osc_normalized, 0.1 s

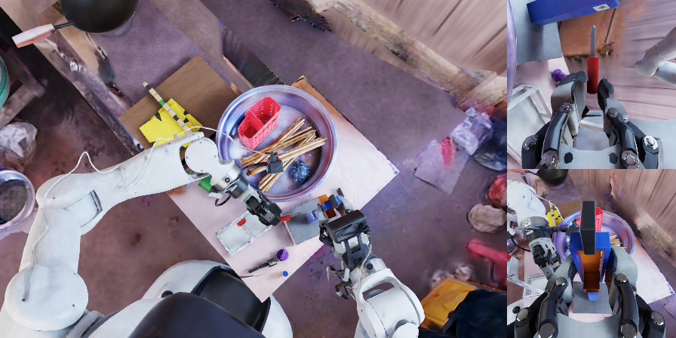R 424 -73 312, 56 78 -28, 81 -58 0, 36. L 357 10 145, -14 -93 -33, -28 -28 92, 12. Camera 236 -1 1176, 19 12 -97, 51 -86 0

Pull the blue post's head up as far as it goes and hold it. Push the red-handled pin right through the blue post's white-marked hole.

[0.000, 0.003, 0.000, 0.000, 0.000, 0.000, 1.00, -0.007, -0.020, 0.004, -0.016, 0.018, 0.023, 1.00]
